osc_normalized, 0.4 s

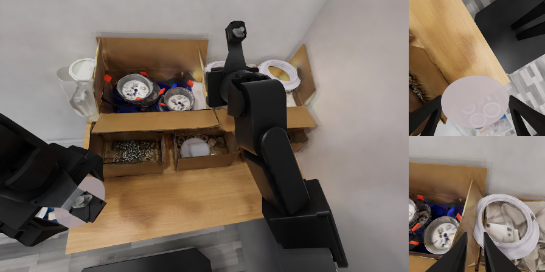R 546 -258 211, 84 12 -53, 15 -99 1, 20. L 319 9 155, -13 -20 -97, -85 52 1, 83. Camera 237 -144 503, 47 -19 -86, -14 -98 14

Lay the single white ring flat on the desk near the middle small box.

[0.010, 0.007, 0.004, 0.001, -0.001, -0.005, 0.59, 0.000, 0.000, 0.000, 0.000, 0.000, 0.000, -0.58]
